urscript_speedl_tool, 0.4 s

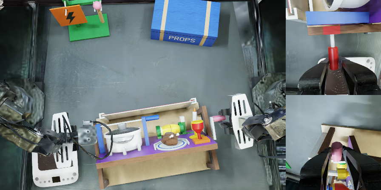R 234 816 100, -24 94 23, 16 27 -95, 19. L -214 830 37, 25 97 4, 14 1 -99, 16. Camera 949, -1 98 21, 100 1 0

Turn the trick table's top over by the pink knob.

speedl(in_tool([-0.006, 0.010, -0.032, 0.00, 0.00, 0.00]), a=5) # right
rq_move(225) # right
speedl(in_tool([0.000, 0.000, 0.000, 0.00, 0.00, 0.00]), a=5) # left
rq_move(228) # left
